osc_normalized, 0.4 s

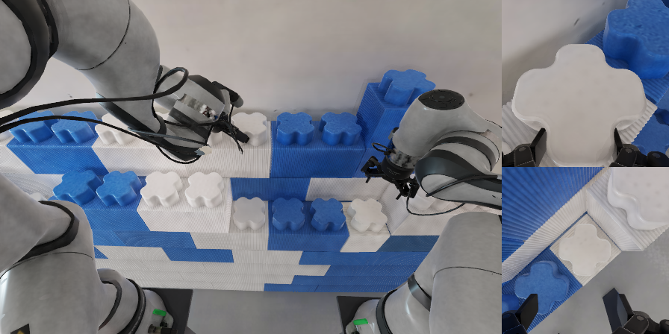R 357 -373 998, 13 -11 -99, -65 -76 0, 89. L 516 75 1071, 40 -47 -78, -72 -69 5, 70. Camera -106 2 1603, 67 4 -74, 4 -100 -2

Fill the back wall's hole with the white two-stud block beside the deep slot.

[0.000, 0.000, 0.000, 0.000, 0.000, 0.000, -1.00, -0.071, 0.085, 0.282, 0.001, 0.007, -0.005, -0.60]
